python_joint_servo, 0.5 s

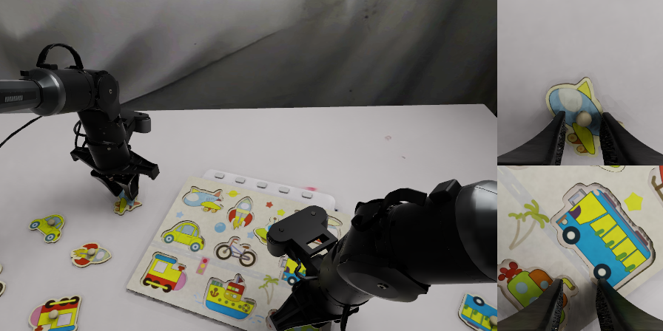R joints 44 93 -36 -22 22 34, 225 -114 28, 27 11 -96, 49 -87 4, 26. L joints -5 134 -101 0 64 6, 444 211 22, 0 1 -100, -31 -95 -1, 27. Camera 6 -37 477, 74 3 -67, 1 -100 -3
right.servo_j([0.764, 1.631, -0.625, -0.390, 0.380, 0.600])
right.gripper.move(0.026)
left.servo_j([-0.086, 2.339, -1.764, 0.002, 1.108, 0.105])
left.gripper.move(0.027)

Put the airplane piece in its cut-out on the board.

right.servo_j([0.761, 1.642, -0.628, -0.385, 0.370, 0.600])
left.servo_j([-0.087, 2.336, -1.741, 0.004, 1.077, 0.099])
left.gripper.move(0.026)
